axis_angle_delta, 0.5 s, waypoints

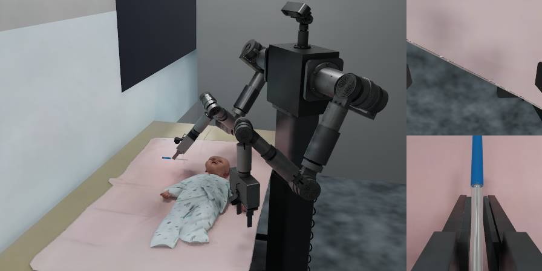R 504 -209 75, 50 -34 -80, -55 -84 1, 7. L 445 423 94, -3 1 -100, -2 -100 -1, 80. Camera 1019 1623 870, -31 -89 -34, -94 33 0

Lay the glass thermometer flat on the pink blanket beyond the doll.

right position: 3.8 2.6 6.2; rotation: 0.65 -0.44 0.62 0.7; gripper: 0.1
left position: 0.0 0.0 0.0; rotation: -0.37 -0.93 -0.02 0.1
